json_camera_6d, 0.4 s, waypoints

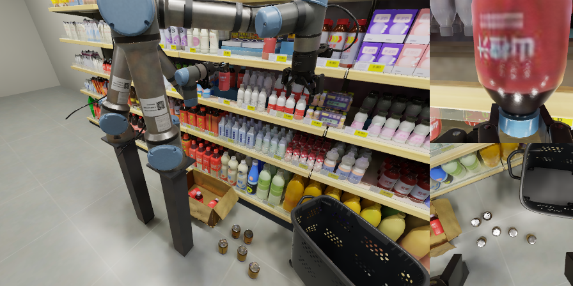R 312 -161 710, 14 78 61, 56 44 -70, 88. L 57 -447 1085, 72 -43 55, -70 -39 60, 33. Camera 1298, 0 -84 -54
{"right": {"position": [0.312, -0.161, 0.710], "rotation": [0.813, -0.443, 0.378, 0.564, 0.443, -0.696], "gripper": 0.088}, "left": {"position": [0.057, -0.447, 1.085], "rotation": [0.041, 0.817, 0.576, -0.697, -0.389, 0.602], "gripper": 0.033}}

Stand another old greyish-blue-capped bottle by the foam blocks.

{"right": {"position": [0.312, -0.161, 0.710], "rotation": [0.814, -0.442, 0.378, 0.564, 0.443, -0.697], "gripper": 0.088}, "left": {"position": [0.115, -0.565, 0.960], "rotation": [0.049, 0.815, 0.578, -0.650, -0.413, 0.638], "gripper": 0.000}}
